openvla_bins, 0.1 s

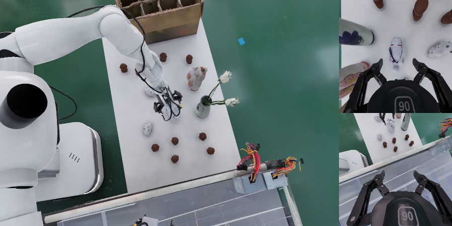R -39 385 929, 20 -26 95, 98 14 -17, 95. L 8 -25 1313, 21 36 91, -86 51 -1, 97. Camera 1333, 0 -24 -97

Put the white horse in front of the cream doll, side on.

128 128 128 128 128 128 245 130 130 128 128 128 124 254
